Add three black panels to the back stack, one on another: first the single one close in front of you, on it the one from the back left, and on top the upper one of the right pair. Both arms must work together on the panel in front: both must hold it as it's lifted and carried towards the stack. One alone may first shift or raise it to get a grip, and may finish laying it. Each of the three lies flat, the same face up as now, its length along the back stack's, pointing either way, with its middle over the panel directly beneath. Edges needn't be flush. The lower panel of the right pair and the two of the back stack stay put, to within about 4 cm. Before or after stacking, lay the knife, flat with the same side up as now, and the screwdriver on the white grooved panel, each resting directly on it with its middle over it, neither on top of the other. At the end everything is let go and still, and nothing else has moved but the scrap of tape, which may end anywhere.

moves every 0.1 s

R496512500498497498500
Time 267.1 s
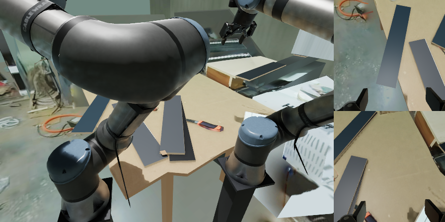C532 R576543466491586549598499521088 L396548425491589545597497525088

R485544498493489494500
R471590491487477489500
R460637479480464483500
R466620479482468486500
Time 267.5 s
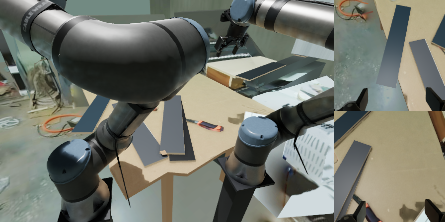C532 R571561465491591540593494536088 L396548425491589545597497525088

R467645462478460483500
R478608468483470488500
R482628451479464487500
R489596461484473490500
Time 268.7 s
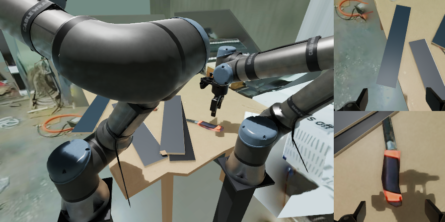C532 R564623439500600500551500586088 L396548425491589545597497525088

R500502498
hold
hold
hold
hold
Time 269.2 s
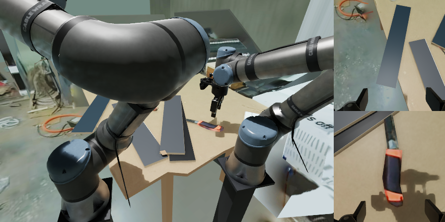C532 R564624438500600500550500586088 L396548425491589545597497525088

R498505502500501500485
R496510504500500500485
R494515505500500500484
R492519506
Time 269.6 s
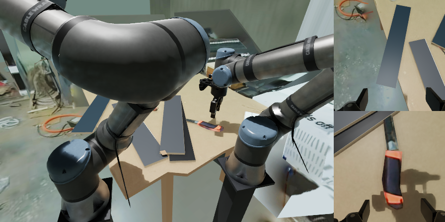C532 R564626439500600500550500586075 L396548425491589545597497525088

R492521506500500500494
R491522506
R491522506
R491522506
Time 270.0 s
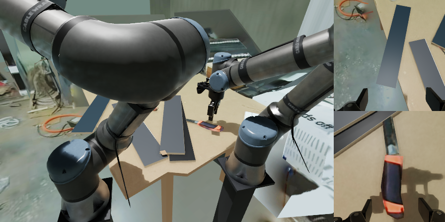C532 R561631440500600500550500586072 L396548425491589545597497525088

R492522506500499500500
R492522506
R494523505
R496523503
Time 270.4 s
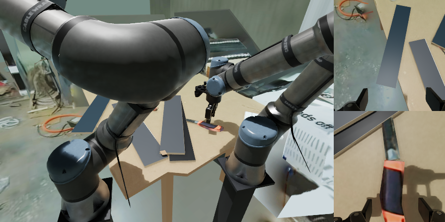C532 R560636442500600500550500587072 L396548425491589545597497525088

R498524502
R499524501
R499525500
R500519500500500500460
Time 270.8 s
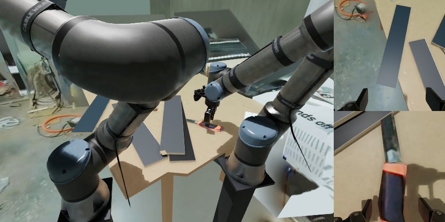C532 R559642442500600500549500587072 L396548425491589545597497525088

R500513500500500500460
R500507500500500500460
R500504500
R500502500500500500460
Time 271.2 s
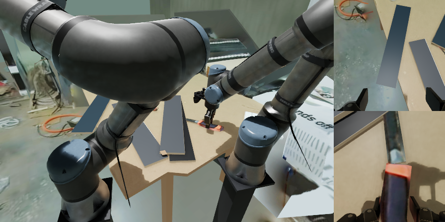C532 R559644442500600500549500587048 L396548425491589545597497525088

R500501500500500500460
R502498499500500500460
R502498499500500500460
R502498499
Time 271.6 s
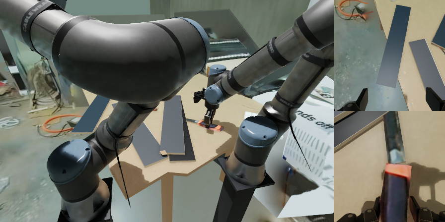C532 R559644442500600500549500587048 L396548425491589545597497525088

R501498499
R501498499
hold
R506498499
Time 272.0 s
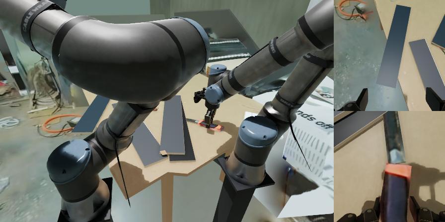C532 R559644442500600500549500587048 L396548425491589545597497525088

R512499497
R517499496
R520499495
R522500495
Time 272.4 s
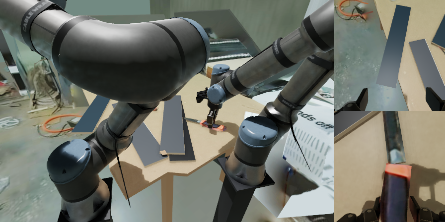C532 R562644441500600500549500587048 L396548425491589545597497525088

R523500495
R518500496
R518476496
R518453496
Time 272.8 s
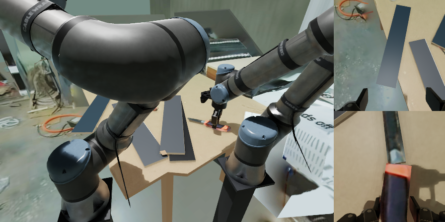C532 R568642440500600500549500587048 L396548425491589545597497525088

R514454497
R510463498
R506477499
R503488500
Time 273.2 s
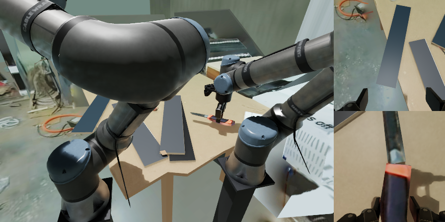C532 R571633439500600500549500587048 L396548425491589545597497525088

R501494500
R500498501
hold
R499502501
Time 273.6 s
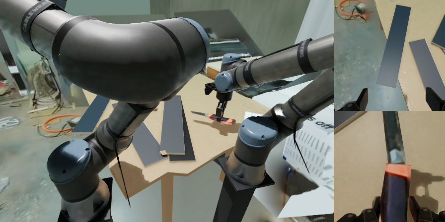C532 R571631439500600500549500587048 L396548425491589545597497525088

R499502500
R499502500
R499502500
hold
hold
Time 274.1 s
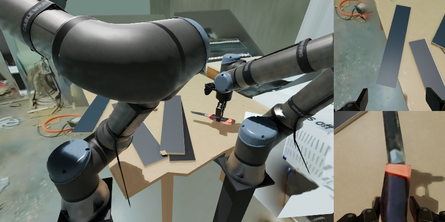C532 R571631439500600500549500587048 L396548425491589545597497525088

hold
hold
R503500501
R511499503
R523499506
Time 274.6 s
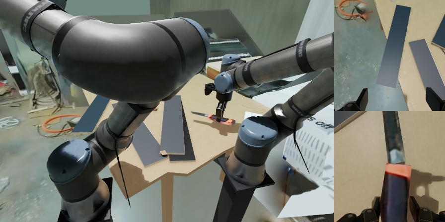C532 R571632439500600500549500587048 L396548425491589545597497525088

R538498510500499500490
R553497512500498500490
R567497512500497500490
R579497509500497500490
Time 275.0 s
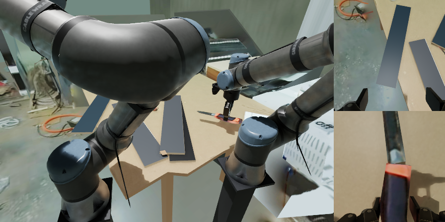C532 R583632442500600500548500588048 L396548425491589545597497525088

R589497504500496500490
R595497498500496500490
R597498491500496500490
R595498484501497500490
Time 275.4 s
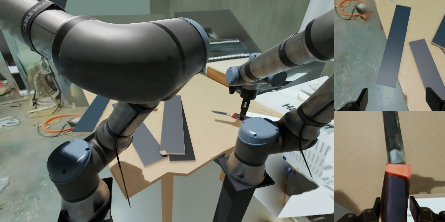C532 R605631442500600499545500589048 L396548425491589545597497525088

R588498479501497500490
R578499476
R565499477500498500490
R548499481
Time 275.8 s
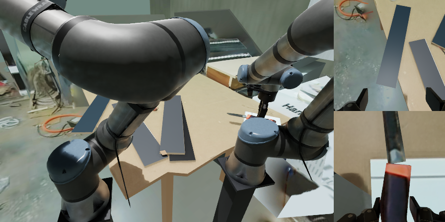C532 R624631436500600500543500590048 L396548425491589545597497525088

R532499487
R519499492
R510499496
R505498499
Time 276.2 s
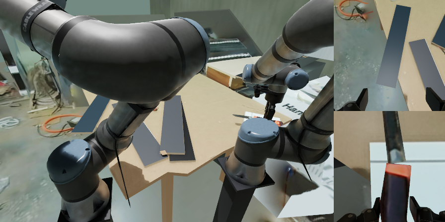C532 R630631434500600499543501590048 L396548425491589545597497525088

R503498500
R501498501
hold
hold
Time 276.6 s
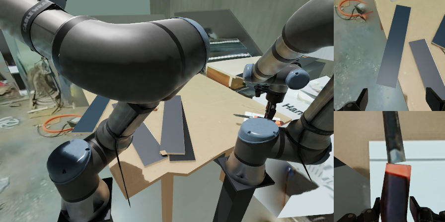C532 R630631434500600500543500590048 L396548425491589545597497525088

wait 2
R501506500
R502512500
R503518500
R504522499
R505524499
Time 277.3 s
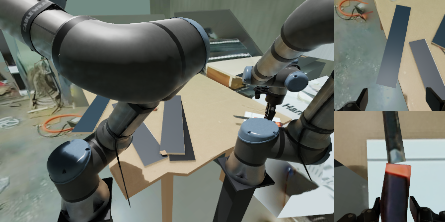C532 R631633434500600500543500590048 L396548425491589545597497525088

R504522499
R503518499
R502514499
R501509499500500500518
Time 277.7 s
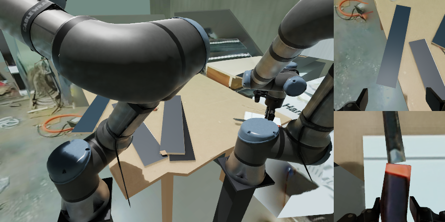C532 R632638434500600500543500590048 L396548425491589545597497525088

R501506499500500500518
R501504499500500500518
R501502499500500500518
R500502499500500500518
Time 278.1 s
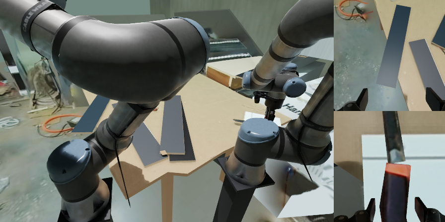C532 R632639434500600500543500590064 L396548425491589545597497525088

hold
hold
hold
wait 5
R500475500
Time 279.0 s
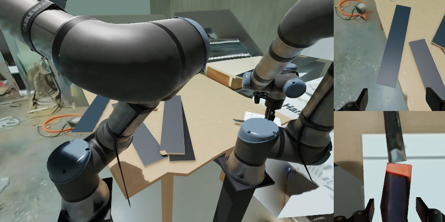C532 R632640434500600500543500590066 L396548425491589545597497525088

R500450500
R501451501
R500461501
R500476500
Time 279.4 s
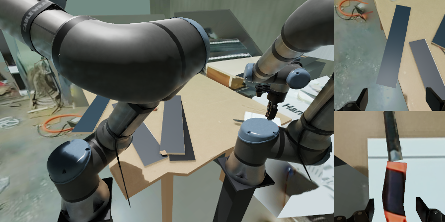C532 R632631434500600500543500590066 L396548425491589545597497525088

R500487500
R500494500
R500497500
hold
